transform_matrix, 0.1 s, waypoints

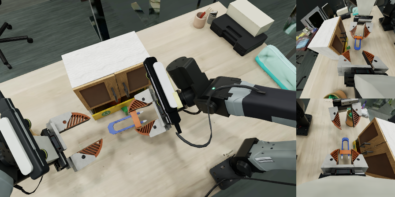R 260 -5 137, 21 82 -53, 96 -8 26, 53. L 275 130 163, 22 -86 -46, -95 -8 -30, 61. Camera 66 58 659, 41 -21 -89, -46 -89 0
right matrix: -0.169 0.962 0.214 0.260 0.565 -0.083 0.821 -0.005 0.808 0.260 -0.529 0.137; gripper: 0.053
left matrix: -0.222 -0.949 0.224 0.275 -0.504 -0.085 -0.859 0.130 0.834 -0.304 -0.460 0.163; gripper: 0.061

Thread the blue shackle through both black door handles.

right matrix: -0.243 0.955 0.171 0.260 0.519 -0.021 0.854 -0.032 0.819 0.296 -0.491 0.128; gripper: 0.039
left matrix: -0.278 -0.954 0.112 0.263 -0.451 0.026 -0.892 0.082 0.848 -0.298 -0.437 0.140
